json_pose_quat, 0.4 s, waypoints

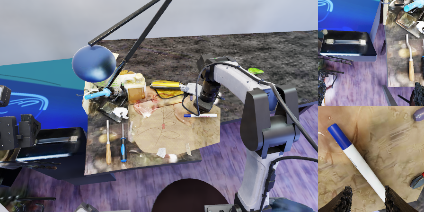R 394 -171 58, 0 0 -100, 82 -57 0, 36. L 209 364 313, 58 6 -82, 5 -100 -4, 94. Camera -1 32 709, 54 -3 -84, -5 -100 0
{"right": {"position": [0.394, -0.171, 0.058], "rotation": [0.001, -0.885, -0.465, -0.001], "gripper": 0.036}, "left": {"position": [0.209, 0.364, 0.313], "rotation": [0.028, -0.953, -0.017, -0.303], "gripper": 0.094}}

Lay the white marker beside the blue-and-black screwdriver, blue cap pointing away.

{"right": {"position": [0.390, -0.174, 0.059], "rotation": [-0.006, -0.728, -0.685, 0.000], "gripper": 0.037}, "left": {"rotation": [0.028, -0.953, -0.017, -0.302]}}
